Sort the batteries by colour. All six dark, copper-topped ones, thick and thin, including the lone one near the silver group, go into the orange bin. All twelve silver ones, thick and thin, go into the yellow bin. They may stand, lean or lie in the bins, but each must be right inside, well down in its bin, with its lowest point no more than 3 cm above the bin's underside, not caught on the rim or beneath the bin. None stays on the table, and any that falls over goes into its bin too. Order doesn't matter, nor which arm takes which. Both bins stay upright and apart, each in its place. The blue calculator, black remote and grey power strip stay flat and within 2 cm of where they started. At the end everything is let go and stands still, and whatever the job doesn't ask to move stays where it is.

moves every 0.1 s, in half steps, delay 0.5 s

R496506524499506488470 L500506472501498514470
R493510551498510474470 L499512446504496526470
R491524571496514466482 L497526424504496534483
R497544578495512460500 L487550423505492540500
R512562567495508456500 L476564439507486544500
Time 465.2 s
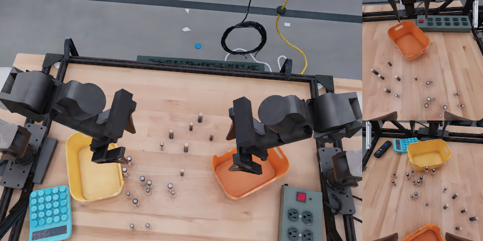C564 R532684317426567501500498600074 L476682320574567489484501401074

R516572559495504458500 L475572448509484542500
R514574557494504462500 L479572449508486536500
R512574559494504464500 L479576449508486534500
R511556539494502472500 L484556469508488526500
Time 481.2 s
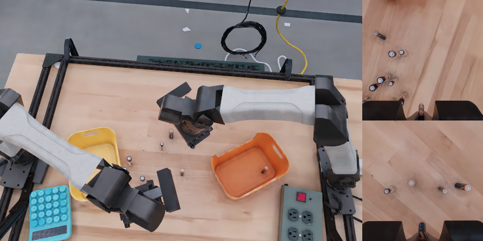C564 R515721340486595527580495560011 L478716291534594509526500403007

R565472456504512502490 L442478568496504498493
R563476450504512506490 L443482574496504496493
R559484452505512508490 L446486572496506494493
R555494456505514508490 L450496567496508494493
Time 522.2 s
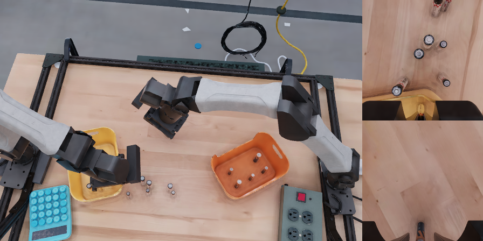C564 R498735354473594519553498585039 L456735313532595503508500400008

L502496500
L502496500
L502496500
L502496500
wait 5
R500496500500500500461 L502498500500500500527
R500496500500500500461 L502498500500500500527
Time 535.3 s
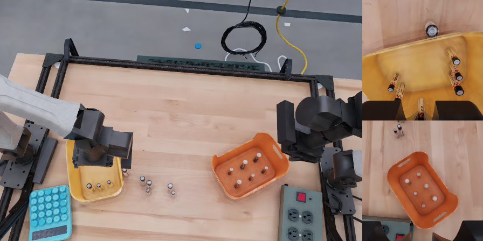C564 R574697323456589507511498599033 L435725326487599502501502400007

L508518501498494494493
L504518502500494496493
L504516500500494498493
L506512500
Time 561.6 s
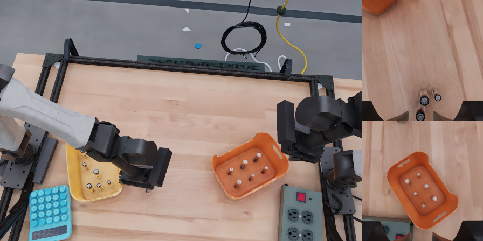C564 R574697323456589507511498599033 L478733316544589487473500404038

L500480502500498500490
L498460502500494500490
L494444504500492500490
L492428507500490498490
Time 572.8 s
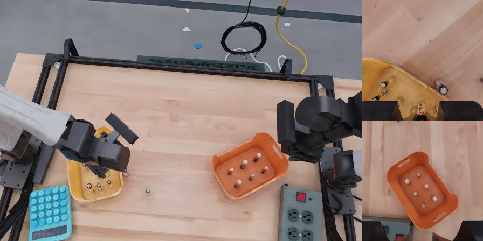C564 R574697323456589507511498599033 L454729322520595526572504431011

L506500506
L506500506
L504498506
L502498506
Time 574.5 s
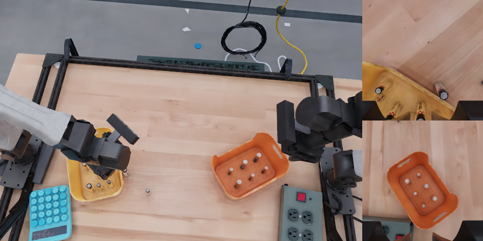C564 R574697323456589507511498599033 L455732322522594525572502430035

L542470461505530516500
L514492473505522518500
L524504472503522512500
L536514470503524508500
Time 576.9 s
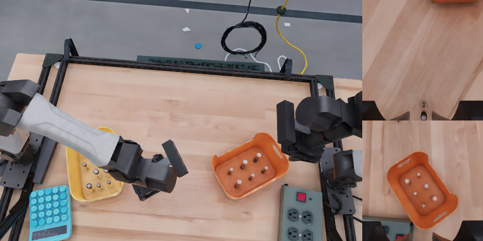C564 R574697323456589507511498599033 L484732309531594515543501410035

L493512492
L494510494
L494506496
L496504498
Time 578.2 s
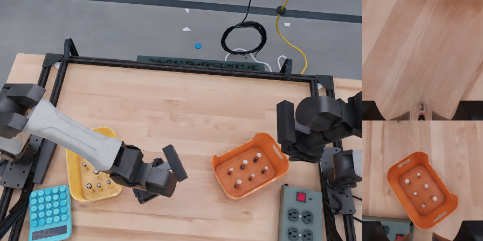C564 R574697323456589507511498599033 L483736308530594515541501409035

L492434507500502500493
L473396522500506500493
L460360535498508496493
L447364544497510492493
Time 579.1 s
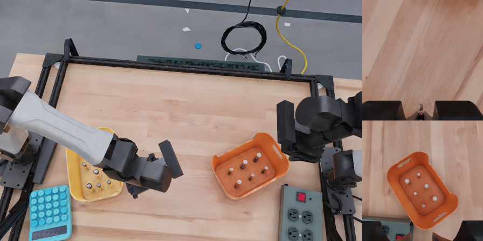C564 R574697323456589507511498599033 L478725310529595514537502407008

L424500559500510502493
L437510556500510496493
L451526547499510492493
L458540539497512492493
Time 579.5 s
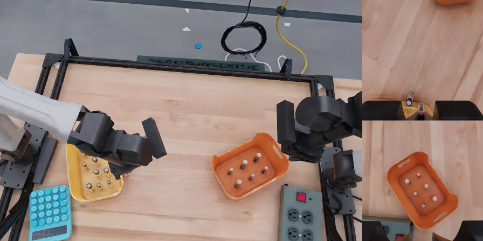C564 R574697323456589507511498599033 L470714317532594512534500406008

L476530528497510492493
L497526518497508488493
L515522509499506486493
L514524507499504486493
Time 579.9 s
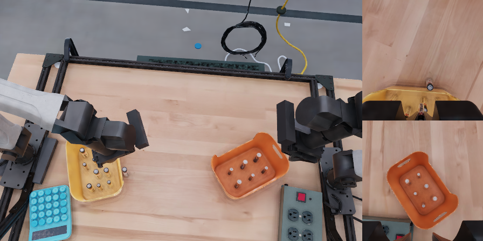C564 R574697323456589507511498599033 L458718325528595511530502405008

L512522507499500488493
L512518507499500490493
L512514507499498490493
L512512505499498492493
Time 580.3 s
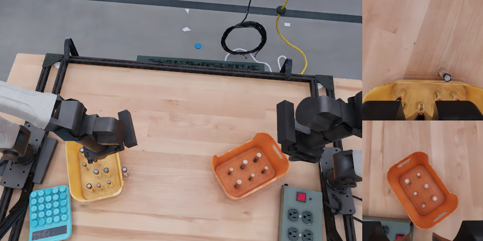C564 R574697323456589507511498599033 L450726330527596509525502403008

L508512505500498494493
L507514508
L505514508
L505510508
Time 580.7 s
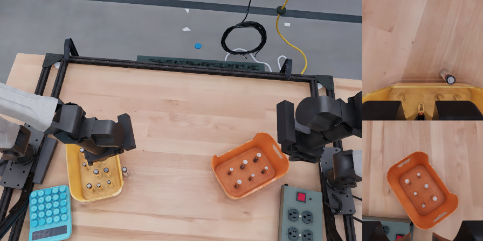C564 R574697323456589507511498599033 L450730330529595509524502403008

L506504506
L508498505
L508496505
L506496506
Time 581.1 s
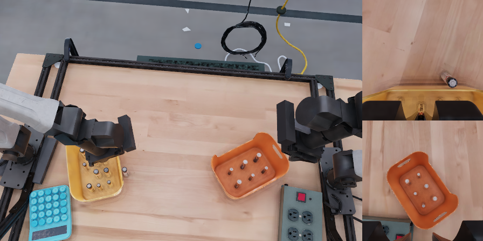C564 R574697323456589507511498599033 L450733330530595509523501403008

L504496506
L504498504
L504498502
hold
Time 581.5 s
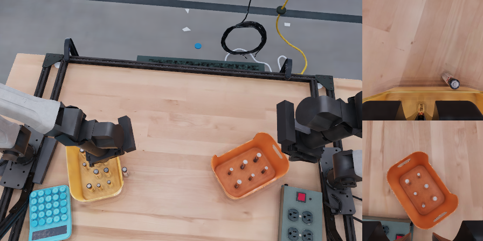C564 R574697323456589507511498599033 L450734330531595509523501403008

hold
hold
hold
L500498500500500498527
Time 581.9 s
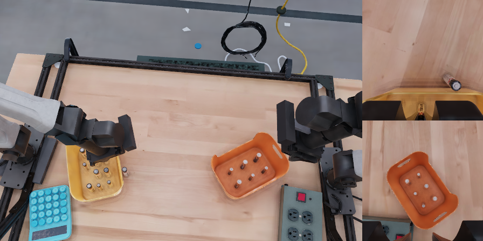C564 R574697323456589507511498599033 L451734331531595509524501403008

L500496500500500498527
L500462500498500500524
L502428498498500502500
L531400482495502516500
L562388466492502527500
L558430462492502535500
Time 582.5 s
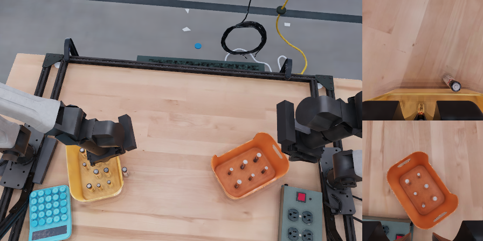C564 R574697323456589507511498599033 L451734331532594509524501403020

L522482467494500538500
L482514473495500540500
L477516477496498536500
L493504480496498524500
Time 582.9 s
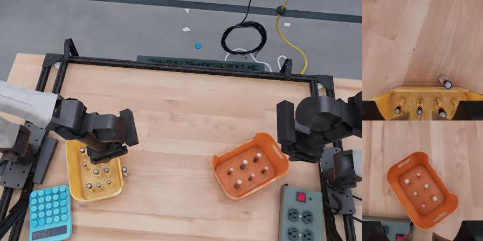C564 R574697323456589507511498599033 L456724330531595508524500403035

L505496480497498516500
L509496479497500512500
L509500479497500512500
L509502481497500512500
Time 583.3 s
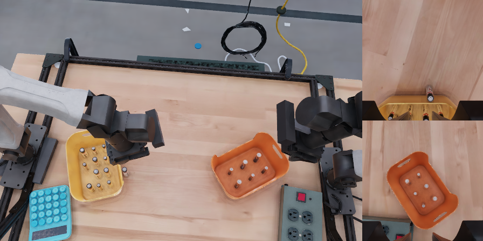C564 R574697323456589507511498599033 L465719327518598505524500403034

L505502484497498512500
L501500486499498510500
L497498488498498506500
L497496488
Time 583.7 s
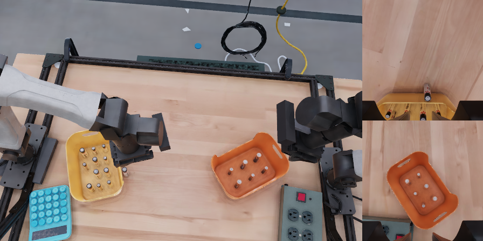C564 R574697323456589507511498599033 L466720325511599504524501403034

L497498488
L497496490
L499498492
L502500494
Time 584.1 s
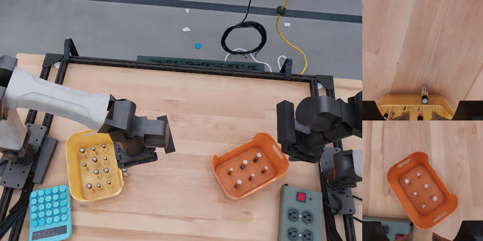C564 R574697323456589507511498599033 L467720324508600502524501403034

L500500498
hold
hold
hold
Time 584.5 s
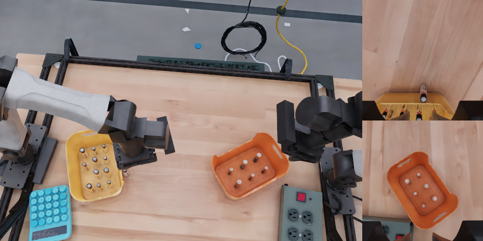C564 R574697323456589507511498599033 L467720323507600502524500403034

hold
L504516498
L506530498
L506544498
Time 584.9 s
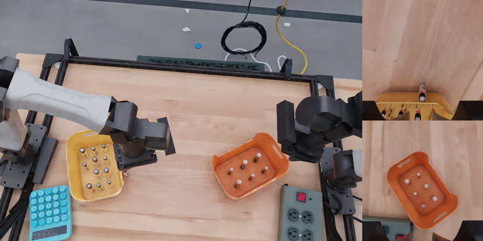C564 R574697323456589507511498599033 L467720323506600502525501403034

L502552498
L498552500
L498544500
L502536500
L500532500
L500532500
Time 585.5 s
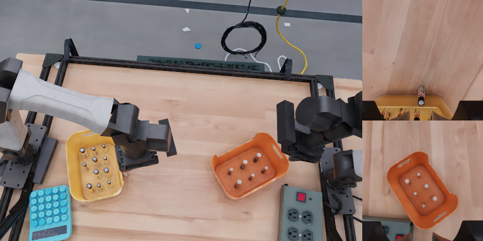C564 R574697323456589507511498599033 L468723323506600502525500403034

L496532500
L496532500
L496528500
L496522500
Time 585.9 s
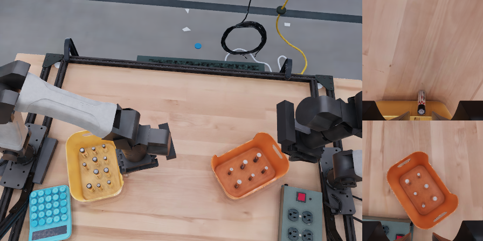C564 R574697323456589507511498599033 L467728323506600502525501403034

L496516500
L494514500
L494512500
L492512501
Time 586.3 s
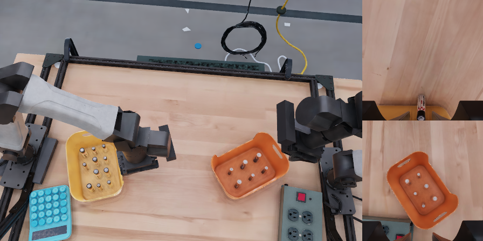C564 R574697323456589507511498599033 L467731323506600502525500403034

L494510500
L496506500
hold
hold
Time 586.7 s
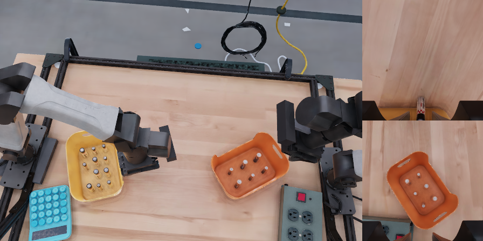C564 R574697323456589507511498599033 L468732323507600502525500403034

hold
hold
L500500500500500502466
L500498500500500502466
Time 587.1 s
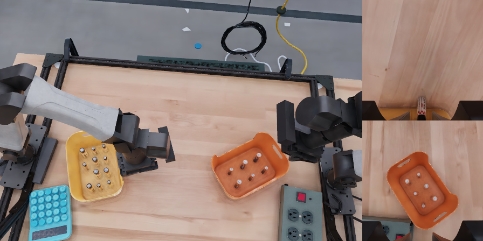C564 R574697323456589507511498599033 L467733323506600502525500403034

L500498500500500500480
L500500500500500500490
L502478498500500500490
L506458496500500500490
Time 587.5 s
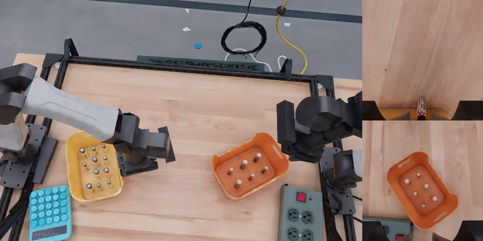C564 R574697323456589507511498599033 L467733323506600502525500403027

L508436495
L514422493
L501396492
L485372491
L453380491
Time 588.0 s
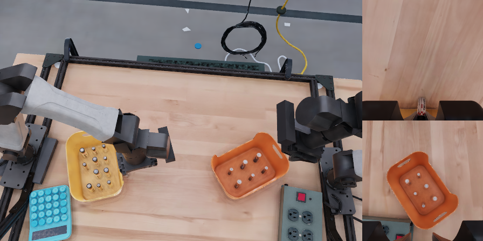C564 R574697323456589507511498599033 L467733323505600502525501403011

L427396493
L403420494
L422452499
L422484499502498506490
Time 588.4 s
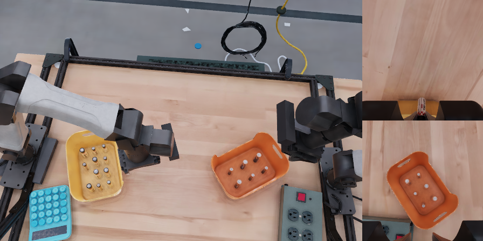C564 R574697323456589507511498599033 L469723321505600502524501403011

L422508499
L412518498
L428532497
L454546497499498490490
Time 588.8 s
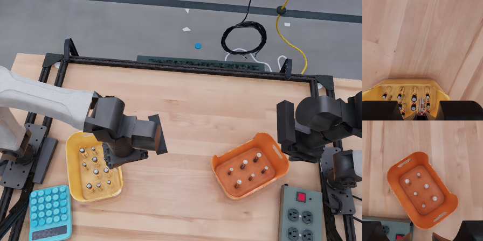C564 R574697323456589507511498599033 L463709319509600501524499403011

L470560498499498490490
L488548497499498488490
L506540498497498486490
L520532497497498482490
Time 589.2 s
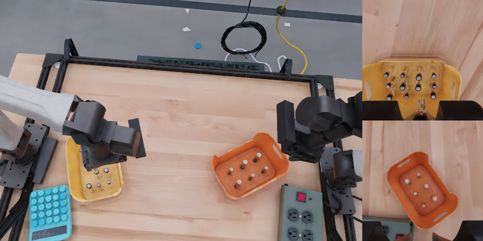C564 R574697323456589507511498599033 L447711318501600503523502403011

L520532499497498484490
L516530499499500486490
L514526499499500488490
L514522499499500490490
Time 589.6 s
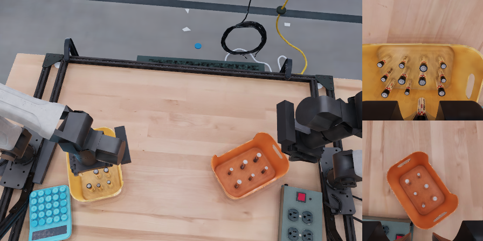C564 R574697323456589507511498599033 L438721318498600503524504403011

L512518501499498492490
L510518501500498494490
L508518501
L504520502
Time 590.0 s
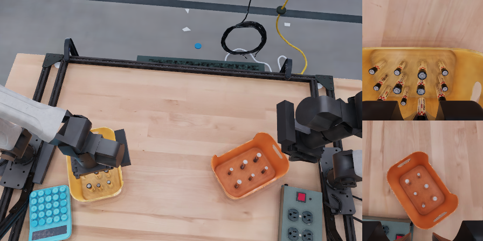C564 R574697323456589507511498599033 L438726318502600502524502403011

L504514502
L506508504
L506502502
L506502502
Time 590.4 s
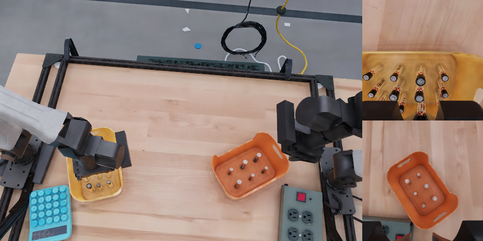C564 R574697323456589507511498599033 L439729318504600502524501403011

L504500502
L504500504
L502500504
hold
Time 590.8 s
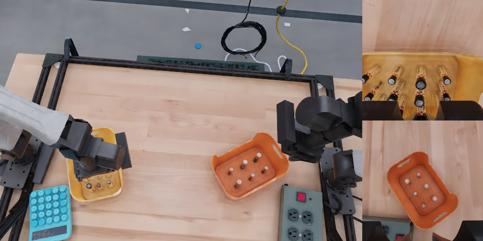C564 R574697323456589507511498599033 L439731318504600502524501403011

hold
hold
hold
hold
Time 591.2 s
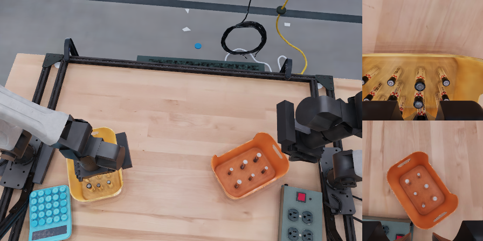C564 R574697323456589507511498599033 L439732318505600502524500403011

L502498500500502498516
L502496500500502498516
L502472502500502498515
L502448502
L507418508
L515398511
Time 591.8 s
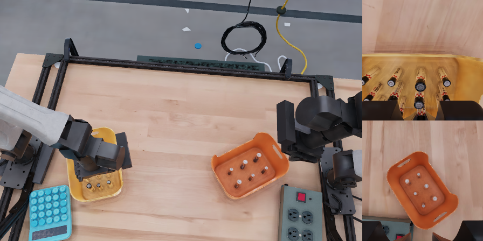C564 R574697323456589507511498599033 L439732318505600502524501403011

L513390519
L506390526
L491424521503502510500
L483458515503502510500
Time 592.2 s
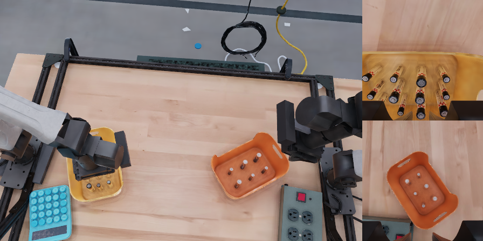C564 R574697323456589507511498599033 L439728318506600502524500403026

L476486508503504512500
L480492507501502510500
L490492505
L494492504
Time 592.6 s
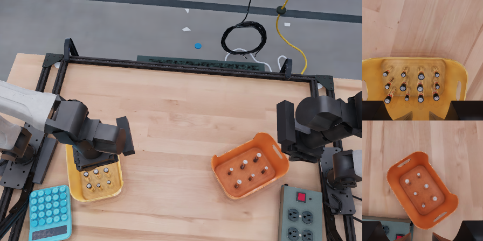C564 R574697323456589507511498599033 L445712320511599501525498403026

L498494502
L504494500
L506496498
L506498498
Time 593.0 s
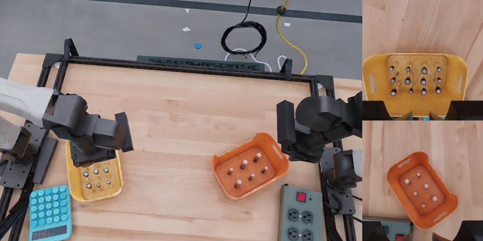C564 R574697323456589507511498599033 L443710321507600502525500403026

hold
hold
hold
hold
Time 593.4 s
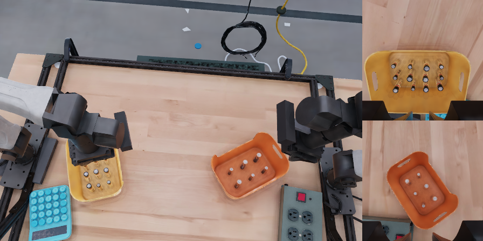C564 R574697323456589507511498599033 L442709322505600502524501403026

hold
hold
hold
hold
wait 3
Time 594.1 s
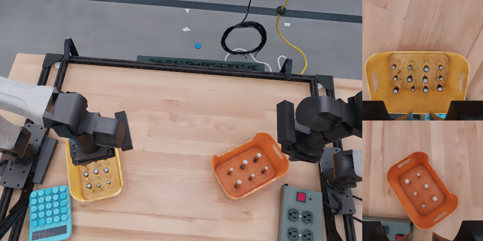C564 R574697323456589507511498599033 L442709322506600502524501403026

hold
hold
hold
hold
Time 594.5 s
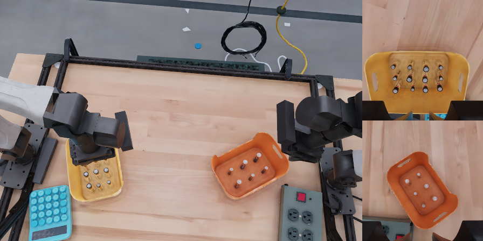C564 R574697323456589507511498599033 L442709322505600502524501403026

done
